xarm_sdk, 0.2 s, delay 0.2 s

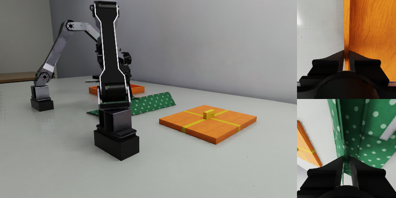R 263 -42 69, 39 -41 -83, 7 91 -41, 12. L 431 223 31, 24 -2 -97, 8 100 -1, 8. Camera -298 -708 260, 70 68 -23, 70 -72 0
right.set_servo_cartesian([263.4, -42.4, 68.7, -153.5, 22.3, -173.8])
right.set_gripper_position(113)
left.set_servo_cartesian([431.1, 223.0, 31.0, -179.7, 14.0, 175.6])
left.set_gripper_position(77)

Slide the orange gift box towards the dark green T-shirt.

right.set_servo_cartesian([263.0, -31.2, 53.9, -152.1, 22.1, -173.2])
right.set_gripper_position(417)
left.set_servo_cartesian([385.8, 154.3, 35.6, -180.0, 14.4, 176.8])
left.set_gripper_position(0)
